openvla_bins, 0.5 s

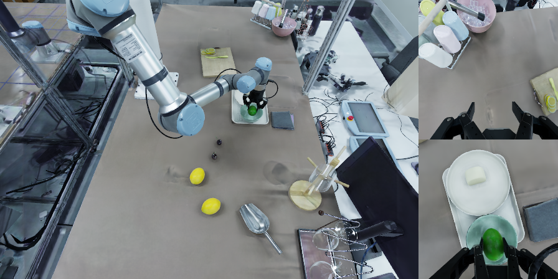R 253 -175 1255, 0 57 82, 95 27 -18, 47. L 218 -1092 1711, 7 68 73, -28 72 -64, 88. Camera 1005, 0 -57 -82

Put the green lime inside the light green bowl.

128 137 140 128 128 128 22 128 128 128 128 128 128 255
